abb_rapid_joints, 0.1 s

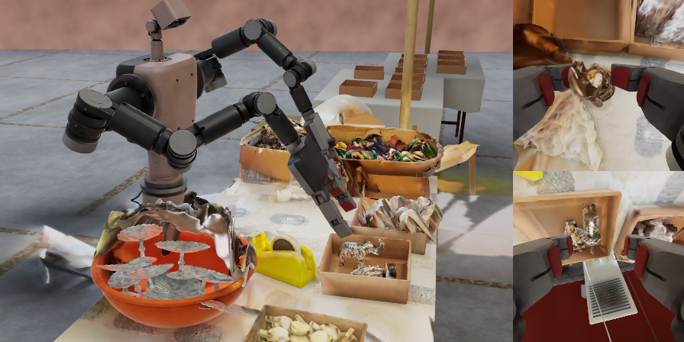R joints -28 97 -140 62 28 -77 47, 676 -167 145, 52 24 -82, -8 97 23, 106. L joints 156 -93 -98 -60 25 -29 147, 568 270 84, 46 7 -89, 13 -99 -1, 23. Camera 951 -1677 846, -32 88 -34, 94 34 0
T_ROB_R: MoveAbsJ [-27.9,97.3,-140.1,62.0,27.5,-77.4,47.4], vmax, fine, tool0;
T_ROB_R: g_MoveTo 106.0;
T_ROB_L: MoveAbsJ [156.2,-92.9,-97.8,-60.0,25.1,-28.8,146.6], vmax, fine, tool0;
T_ROB_L: g_MoveTo 22.8;

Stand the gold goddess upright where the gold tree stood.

T_ROB_L: MoveAbsJ [154.2,-93.4,-96.3,-63.2,28.4,-25.4,145.3], vmax, fine, tool0;
T_ROB_L: g_MoveTo 2.1;
